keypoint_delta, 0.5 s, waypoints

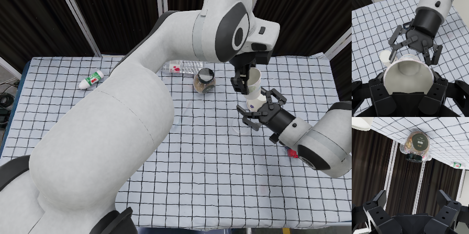R 236 674 321, -63 21 74, -72 19 -67, 85. L 208 570 326, 40 90 -18, -42 0 -91, 65. Camera 858, -1 94 35, 100 1 0

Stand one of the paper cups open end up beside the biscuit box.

R500500500497501497503499503 L496487501501500504497501496
